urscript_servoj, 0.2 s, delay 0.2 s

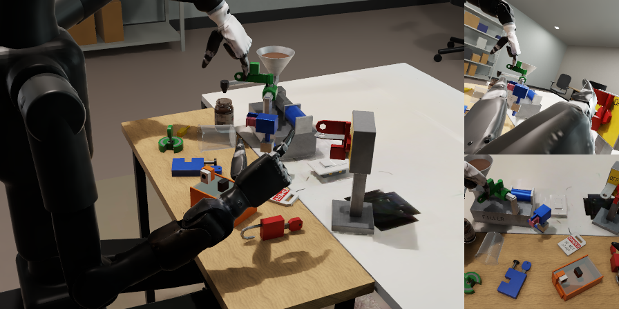R joints -4 -8 -5 -16 -5 -10 -2, 403 -187 222, 53 78 32, 70 -62 35, 97, tips 18 62 173, 19 170 183, 6 91 124, -9 97 116, -31 110 118. L joints -97 51 -89 13 -5 0 -50, 491 209 213, -29 16 -94, 82 -46 -34, 91, tips -15 71 164, -15 176 167, -3 111 116, 11 112 111, 34 113 109. Camera -107 -1126 768, 37 79 -48, 91 -42 0
servoj([-0.0696, -0.1349, -0.0894, -0.2755, -0.0924, -0.1799, -0.0277]) # right
rq_move(0) # right
set_thumb([0.018, 0.062, 0.173]) # right
set_index([0.019, 0.170, 0.183]) # right
set_middle([0.006, 0.091, 0.124]) # right
set_ring([-0.009, 0.097, 0.116]) # right
set_little([-0.031, 0.110, 0.118]) # right
servoj([-1.6878, 0.8987, -1.5561, 0.2252, -0.0832, 0.0011, -0.8745]) # left
rq_move(10) # left
set_thumb([-0.015, 0.071, 0.164]) # left
set_index([-0.015, 0.176, 0.167]) # left
set_middle([-0.003, 0.111, 0.116]) # left
set_ring([0.011, 0.112, 0.111]) # left
set_little([0.034, 0.113, 0.109]) # left

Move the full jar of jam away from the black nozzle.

servoj([-1.7336, 0.8897, -1.5424, 0.1670, -0.1083, 0.0785, -0.9223]) # left
rq_move(17) # left
set_thumb([-0.015, 0.070, 0.164]) # left
set_index([-0.015, 0.176, 0.166]) # left
